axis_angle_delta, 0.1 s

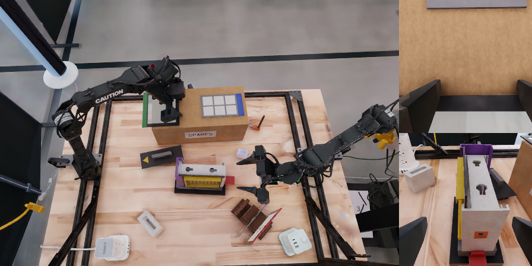R -75 -133 197, 7 91 -42, 100 -7 1, 79. L 218 79 177, 1 -50 -86, -100 -3 0, 69. Camera -291 9 1034, 41 -1 -91, -3 -100 -1

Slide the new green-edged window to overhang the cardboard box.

right position: 0.0 0.0 0.0; rotation: -0.01 0.68 0.73 0.1; gripper: 8.0
left position: 0.1 -0.8 1.1; rotation: -1.00 0.01 0.02 1.5; gripper: 7.0
